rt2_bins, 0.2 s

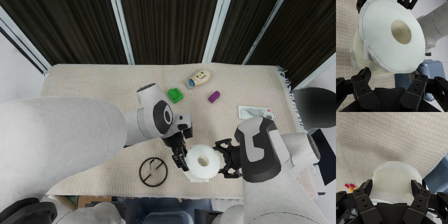R 253 -175 146, 2 55 -83, -94 -28 -21, 68. L 239 -62 151, -50 -46 -73, -83 2 55, 68. Camera 90 -2 858, 45 3 -89, 8 -100 1

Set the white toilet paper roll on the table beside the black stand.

0 129 127 109 128 127 128 51 129 127 108 128 128 128 51
